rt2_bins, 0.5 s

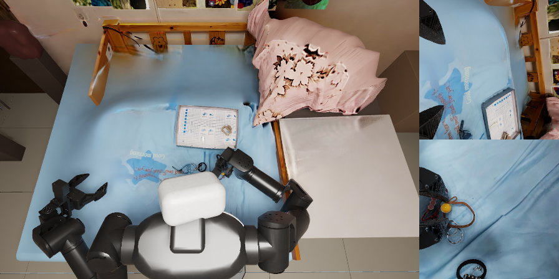R 359 -128 57, 0 0 -100, 62 78 0, 30. L 272 436 279, 76 -34 -56, -39 -92 2, 92. Camera -1 -46 1320, 40 -1 -91, 0 -100 1

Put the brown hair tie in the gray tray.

0 128 128 126 128 128 128 170 128 128 128 128 128 128 0
